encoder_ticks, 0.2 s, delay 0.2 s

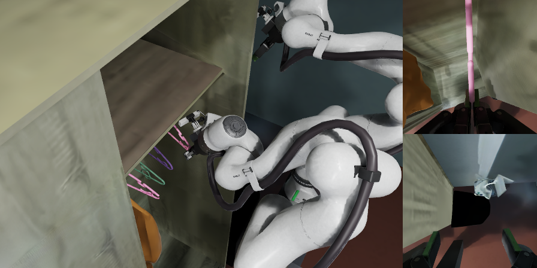R joints -10 -52 -24 -151 -6 128 -25, 346 -435 509, 50 -1 -87, -2 -100 0, 90. L joints 6 -34 -55 -165 -55 171 20, 384 -8 323, 55 -15 -83, -27 -96 -1, 7. Camera -107 718 1373, 36 -58 -74, -85 -53 0
1931,1453,1771,331,1977,3506,1766,90,2121,1666,1422,166,1421,3992,2271,7

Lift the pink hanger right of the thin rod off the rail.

1931,1453,1771,331,1977,3506,1766,91,2123,1671,1422,168,1421,3992,2272,2
